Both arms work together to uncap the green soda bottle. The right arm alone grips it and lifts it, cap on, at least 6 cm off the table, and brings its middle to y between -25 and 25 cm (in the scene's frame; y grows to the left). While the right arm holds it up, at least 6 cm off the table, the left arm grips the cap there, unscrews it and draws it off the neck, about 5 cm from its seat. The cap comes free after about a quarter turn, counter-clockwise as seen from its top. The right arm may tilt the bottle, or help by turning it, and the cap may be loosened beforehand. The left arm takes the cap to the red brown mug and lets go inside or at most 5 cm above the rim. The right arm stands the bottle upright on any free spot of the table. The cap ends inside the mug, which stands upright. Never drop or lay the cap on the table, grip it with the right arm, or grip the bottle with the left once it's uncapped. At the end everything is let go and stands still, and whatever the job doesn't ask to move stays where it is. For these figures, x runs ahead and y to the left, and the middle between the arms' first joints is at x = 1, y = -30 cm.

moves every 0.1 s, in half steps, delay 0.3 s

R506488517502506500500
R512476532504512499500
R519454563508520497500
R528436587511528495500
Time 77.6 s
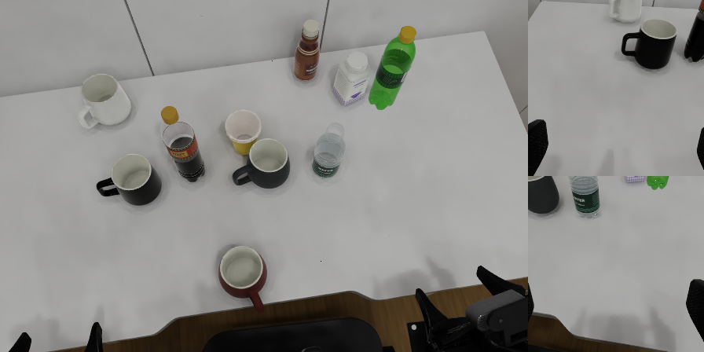C567 R571676280473549583595499532100 L425677261491549587599496513100

R533422612517530494500
R534416628519532493500
R533420640521528491500
R530424644522524487500
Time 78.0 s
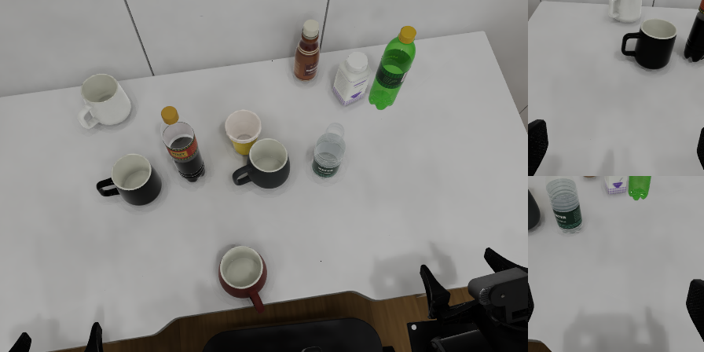C567 R574671289482548586598497522100 L425677261491549587599496513100

R523438649522516487500
R519448652520510487500
R510468657520504489500
R506480658518498488500
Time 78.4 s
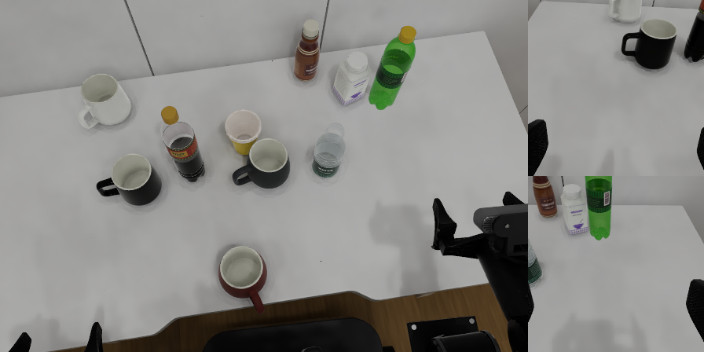C567 R579660311498541591599491506100 L425677261491549587599496513100

R498502655515492494500
R492518652513486496500
R487542646510482499500
R484556639508476501500
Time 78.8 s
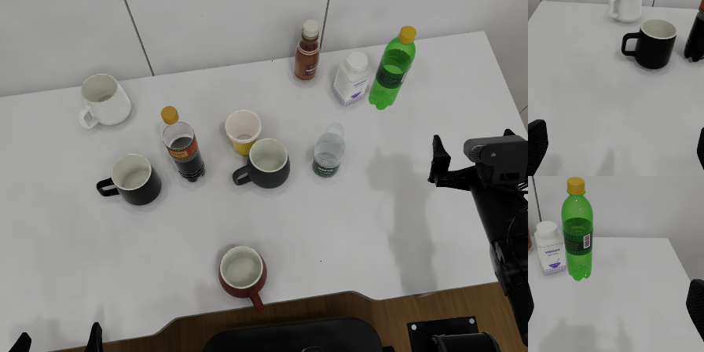C567 R581657336503533594599484502100 L425677261491549587599496513100

R478574624505472509500
R474590613502470512500
R473592589500470516500
R478588572498472516500
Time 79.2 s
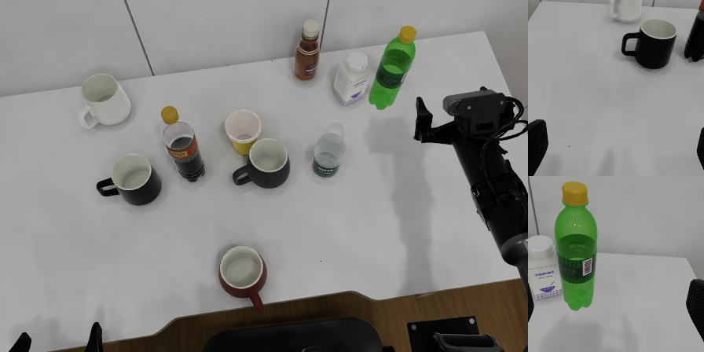C567 R580667360495532595598484511100 L425677261491549587599496513100

R481568550498478516500
R485554536498482514500
R491528521501490508500
R496510512501494504500
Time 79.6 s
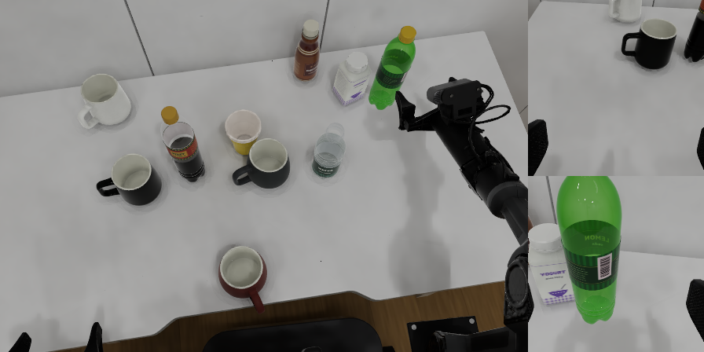C567 R576683374478533592596493526100 L425677261491549587599496513100

R499498508
R501496506
R501498506
R501500506
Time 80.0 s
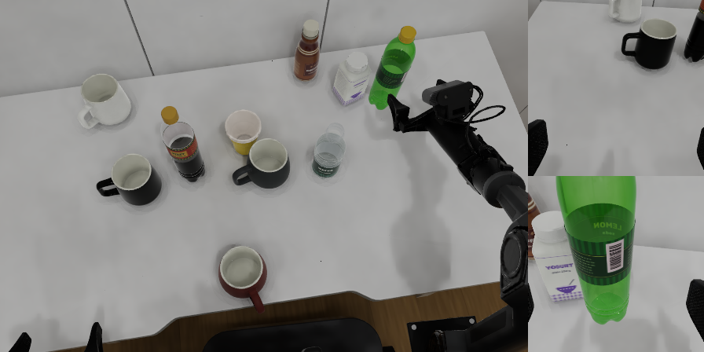C567 R574689376471533590595497531100 L425677261491549587599496513100

R501498506
R501498506
R501500506
R501500506
R501500506
R501500506
R501498506
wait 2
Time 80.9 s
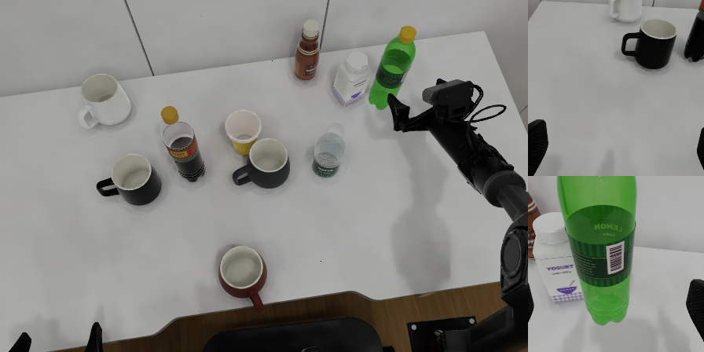C567 R574688376471533590595497531100 L425677261491549587599496513100

hold
hold
R492508517502498500486
R485514532502498500486
R474522555502496502493
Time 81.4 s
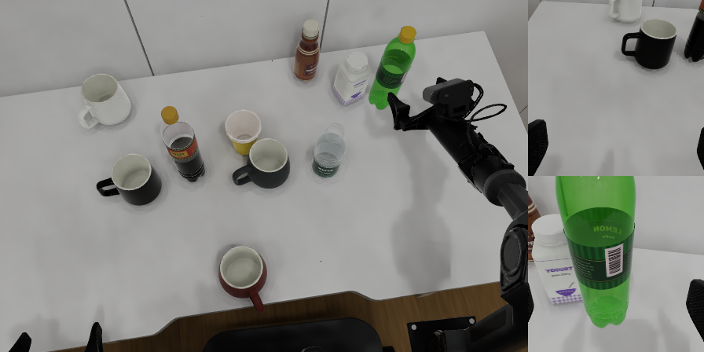C567 R574688377471532590595497532100 L425677261491549587599496513100

R464526568502494502500
R462524567502494502500
R465524562
R473518547502498502500
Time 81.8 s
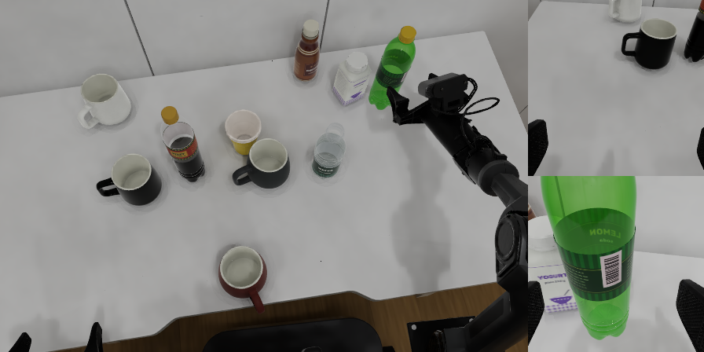C567 R573691383469531590594498533086 L425677261491549587599496513100

R481516536
R489510519
R495504509
hold
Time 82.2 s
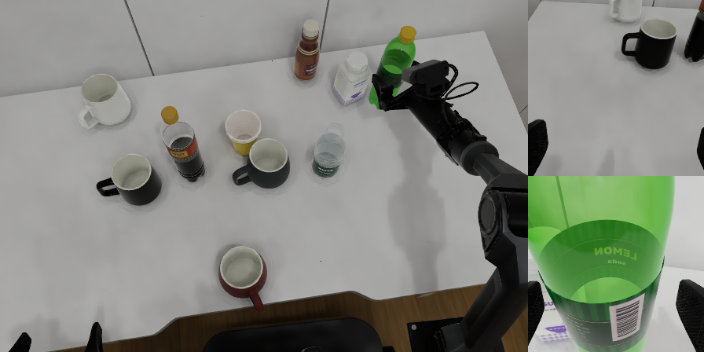C567 R567695393466530589593499536086 L425677261491549587599496513100

hold
hold
hold
hold
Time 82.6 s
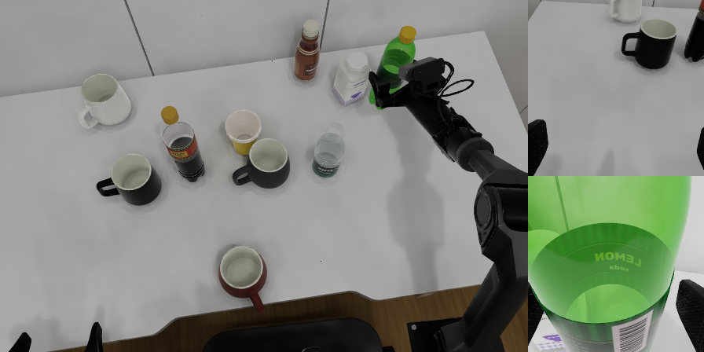C567 R566695395465529589593499536086 L425677261491549587599496513100

hold
hold
hold
hold
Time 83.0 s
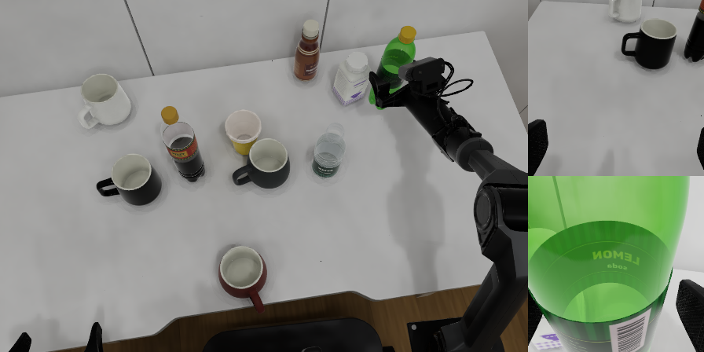C567 R567696395466530589593499535086 L425677261491549587599496513100

R500500500500498500460 L500500500500500500460
R500500500500498500460 L500500500500500500460
R500500500500498500460 L500500500500500500474
R498502500500498500460 L500500500500500500494
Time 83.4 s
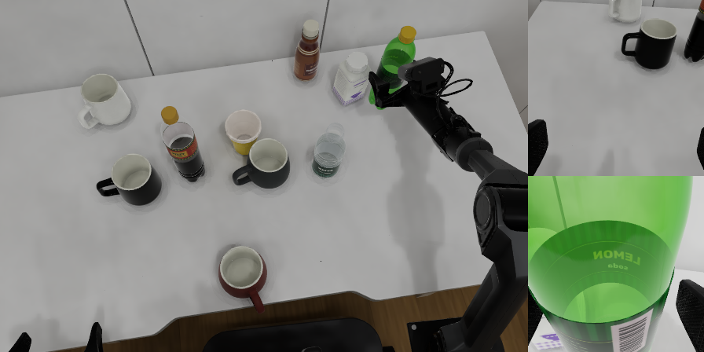C567 R566696395466530589594499535079 L425677261491549587599496513093

R498500500500498500460
R498500500500498500460
hold
R499482496 L501496504499504504500
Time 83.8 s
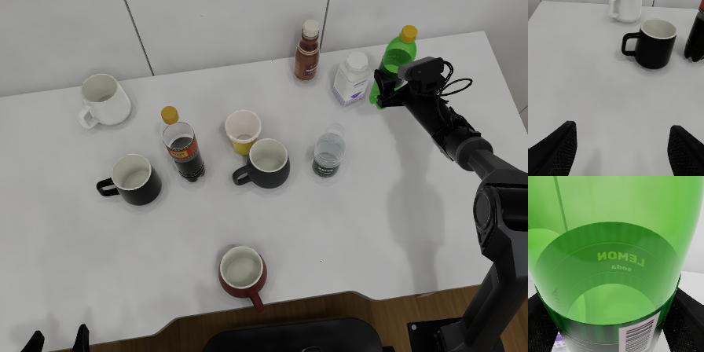C567 R566696395466530589593498536059 L425677261491549587599496513061

R501464494500500500490 L503492508499508506500
R505428491506508501490 L506484515500516514500
R508394489512514500490 L509476523499522518500
R508362483518520499490 L512464530501526522500
R507348479521520497490 L513458534503530525500
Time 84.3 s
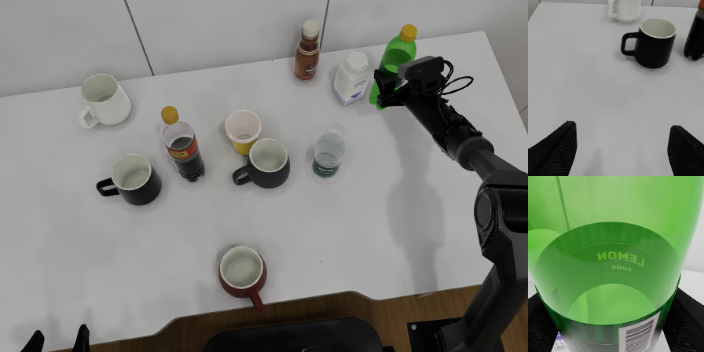C567 R566695395466531589593499536059 L425677261491549587599497512061

R502342474520520491490 L515456536504532527500
R498340471520518487490 L519458539504532529500
R472354458523506481490 L519458539506530529500
R447370446526494475490 L518458541506530529500
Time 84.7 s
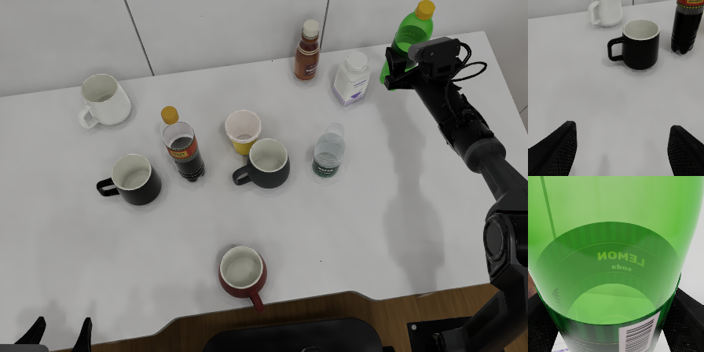C567 R568676393475524594596495527059 L427674264497550586600507499061

R411410433523482469490 L524460542507532525500
R387442425519474466490 L528460542507534525500
R372478419515470464490 L531462541508532525500
R370500419511468463490 L530462543510532526500
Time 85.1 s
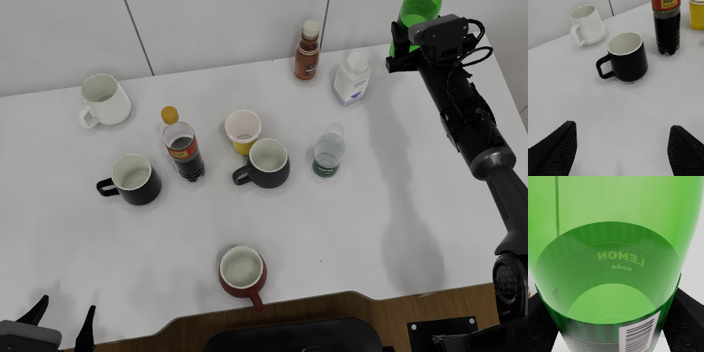C567 R562650387480513597595480522059 L430669270505550586595525479061

R370512421511468463490 L530462543510532528500
R372516421511468463490 L534464543510532526500
R374522419511466463490 L534464543510530526500
R376528418514466462490 L536466544512530528500
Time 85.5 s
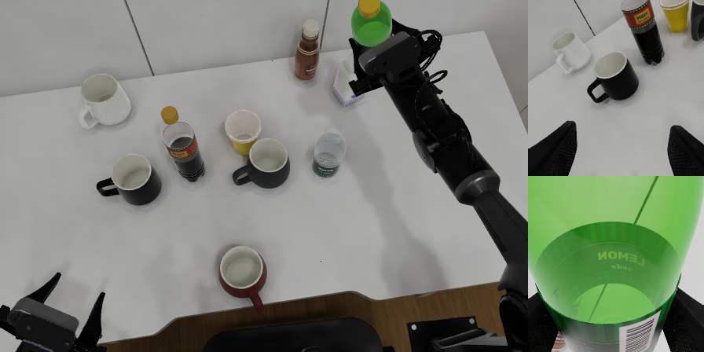C567 R540646374465511593584459537059 L434665276515549586585539463061

R379536416513466464490 L538466542512530526500
R381542416514466462490 L540468542514530526500
R385548417516466462490 L545470541514530526500
R386558419516466462490 L547470541514530526500
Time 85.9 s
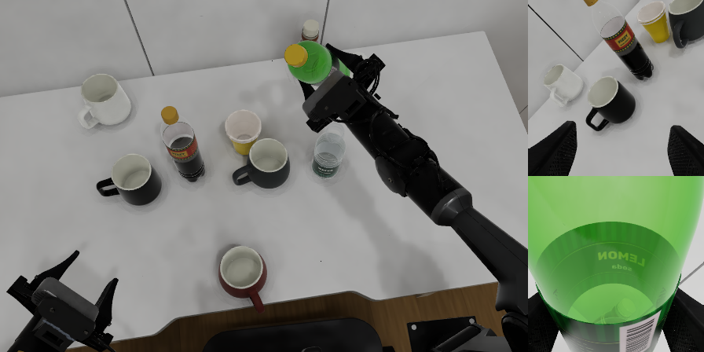C567 R520649363450514586566443548059 L439662281522549584572550452061

R388568419519468464490 L549472541515530524500
R390570422523470467490 L551472540517530525500
R401562429524476471490 L549474535515530522500
R412554437522480475490 L550476531514526518500
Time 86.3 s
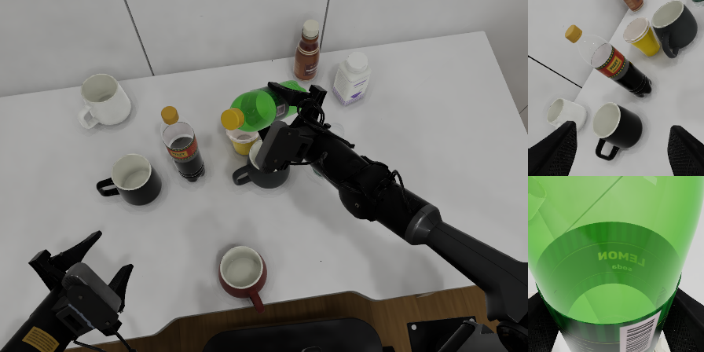C567 R499656348436520574540426554059 L446659287530548583555562444061

R432544450519484480490 L545480527512522514500
R445534460514488486490 L539482522509518509500
R459520474511492492490 L528484518509512507500
R470510484511496495490 L522484515507510505500
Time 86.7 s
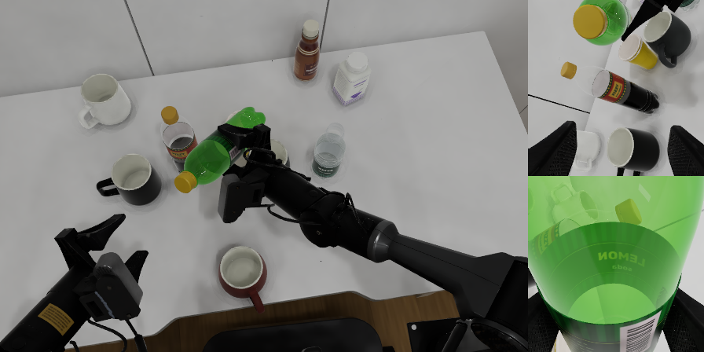C567 R480669334427525564514414550059 L454656292537547580534573441061

R485500494506500499490 L515486510506506501500
R494494499 L509488509
R499490504 L507488507
R501492504 L507490507
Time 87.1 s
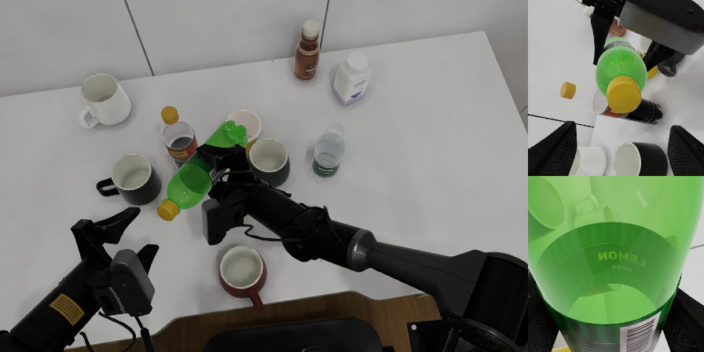C567 R473674329425527561504411546059 L457656294540547579527576441061

R501492504 L507490507
R501492504 L507490507
R501492504 L507490507
R501492504 L507490507
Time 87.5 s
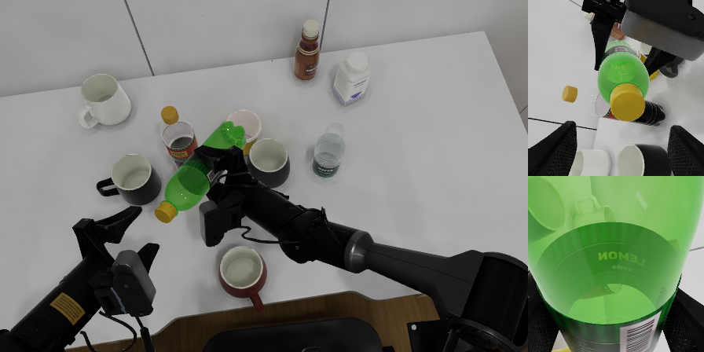C567 R473674328426527561504411545059 L458655294541546579525578442061

R501492504 L507490507
R501492504 L505490507
R501492504 L505490509
R501494504 L505490509
R500494502 L505490507
L505490507
L505490507
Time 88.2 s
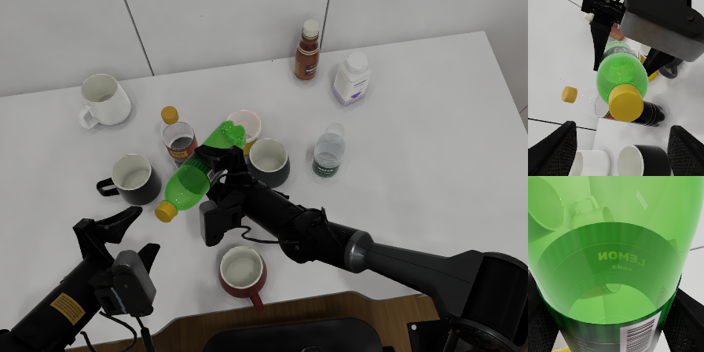C567 R473674328426527561504410544059 L458655294541546579525577442061

L505490507
L507490507
L507490507
L505490507
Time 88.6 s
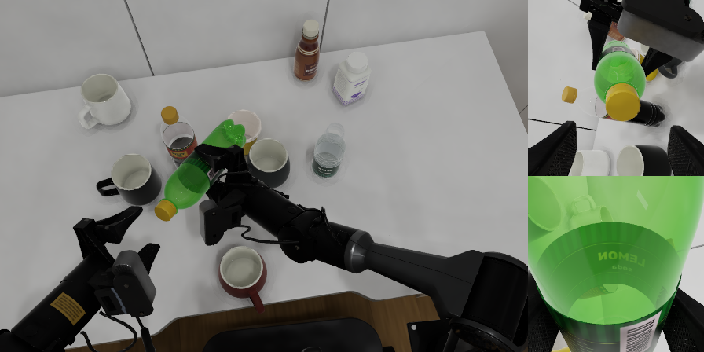C567 R473673329426526562505410544059 L458655294541546579525577442061

L505490507
L505490509
L505490509
L505490507
L505490507
L505490507
L516498514500500498491
L529506522500500498491
L531512535
L531516541
L525518536
L520516531
L513508520
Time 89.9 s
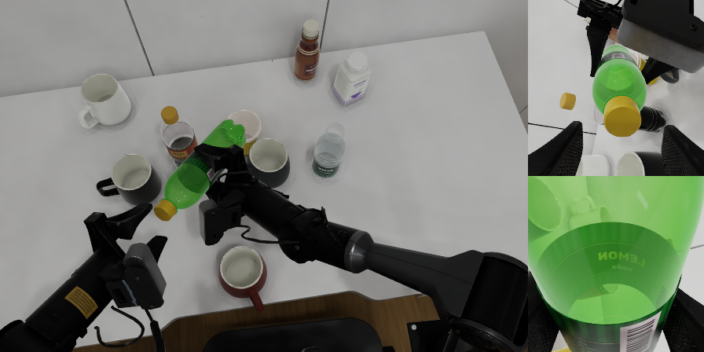C567 R473673329426526562505410544059 L461656297541546579525577442052

L508504513
L505502507
L505502507
L505502507
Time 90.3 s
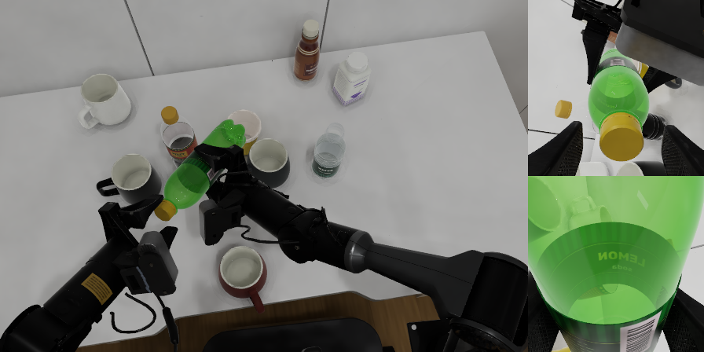C567 R473673329426526562505410544059 L464658301541546579525577442052

L505502507
L505502507
L505502507
L503502507
L503502507
L505502507
L505502507
L505502507
L503502507
L503502507
L503502505
L503502505
L503502505
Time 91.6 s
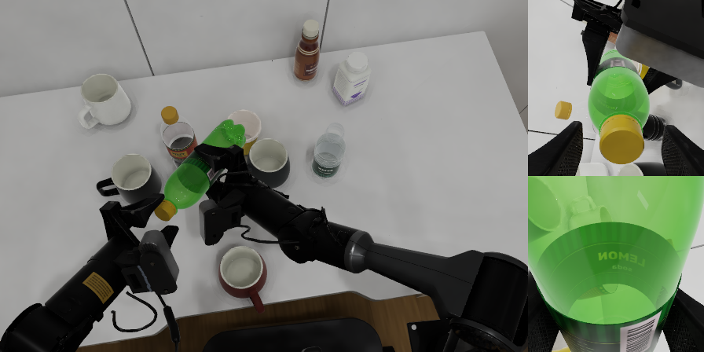C567 R473673329426526562505410544059 L464659301541546579525577442052

L501502504
L501502504
L502502502
L504502503
L504502503
L501500504
L501502504
L501504506
L501508508
L501508508
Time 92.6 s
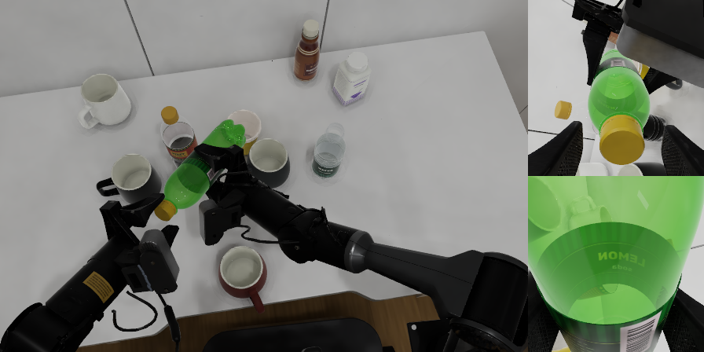C567 R473673329426526562505410544059 L464659301541546579525577442052

L503506507
L503502505
L503502505
L504502503
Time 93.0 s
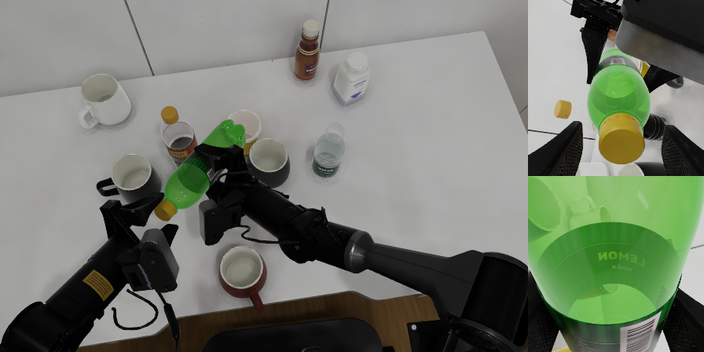C567 R473673329426526562505410544059 L464659302541546579525578442052

L504502503
L504502503
L501502504
L501502504
L504502503
L504502503
L504502503
L501502504
